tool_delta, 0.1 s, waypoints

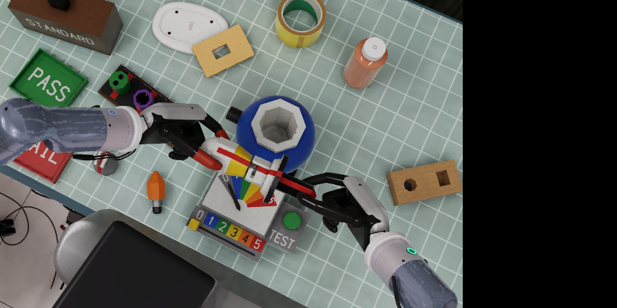R 104 815 131, -90 -1 44, 30 71 63, 25, tips -13 73 144, -28 112 142, -27 76 81, -46 83 80, -63 89 75. L -15 813 183, 90 1 -43, 29 73 62, 45, tips 13 61 145, 28 122 143, 26 80 79, 43 81 74, 61 89 69. Camera 1109, 0 98 22, 100 0 0

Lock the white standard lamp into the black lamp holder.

R499500500500500500475t500499500i500499500 L499500506500500500455t500499500i500500500
